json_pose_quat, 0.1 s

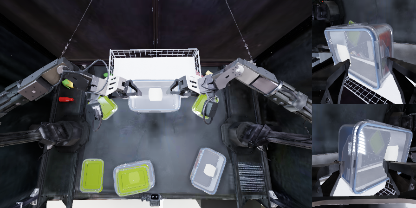R 151 -74 289, -12 69 -72, -11 71 70, 60. L 139 81 302, -12 -70 -70, 12 69 -71, 60. Camera -3 -3 771, 22 0 -97, 0 -100 0
{"right": {"position": [0.151, -0.074, 0.289], "rotation": [0.032, 0.075, -0.924, -0.374], "gripper": 0.060}, "left": {"position": [0.139, 0.081, 0.302], "rotation": [0.032, -0.078, -0.919, 0.385], "gripper": 0.060}}

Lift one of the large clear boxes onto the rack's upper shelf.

{"right": {"position": [0.193, -0.054, 0.312], "rotation": [0.039, 0.087, -0.909, -0.406]}, "left": {"position": [0.188, 0.068, 0.323], "rotation": [0.033, -0.088, -0.905, 0.416]}}
